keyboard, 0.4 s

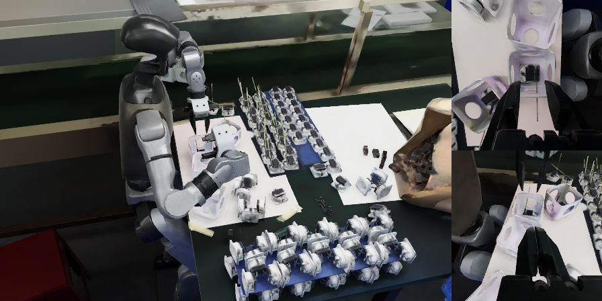R -25 787 835, -33 48 81, 93 1 38, 0. L -76 814 951, 8 92 -39, -98 0 -20, 29. Camera 933, 0 69 73, 100 -1 0

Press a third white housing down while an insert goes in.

R> d1 f1 w1 l1 L> a1 s1 x1
